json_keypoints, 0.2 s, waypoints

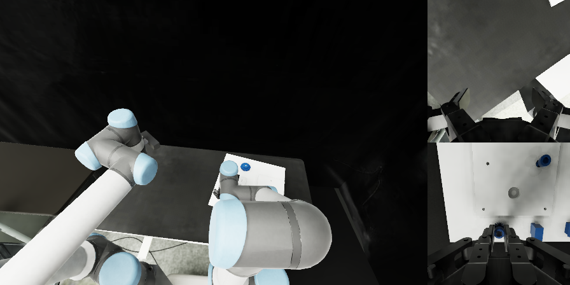R 359 -109 38, -1 0 -100, -27 -96 0, 14. L 336 247 307, 3 0 -100, -68 -74 -2, 85. Camera -127 -43 964, 70 1 -71, 3 -100 3
{"right": {"points": [359.2, -108.5, 158.4, 363.1, -92.7, 38.3, 354.1, -125.0, 38.5]}, "left": {"points": [332.3, 246.1, 426.6, 300.0, 207.9, 305.6, 371.0, 285.1, 307.7]}}

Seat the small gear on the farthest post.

{"right": {"points": [359.1, -108.6, 178.1, 361.2, -99.0, 58.1, 355.8, -118.6, 58.1]}, "left": {"points": [332.3, 246.1, 426.5, 300.0, 207.9, 305.5, 370.9, 285.2, 307.6]}}
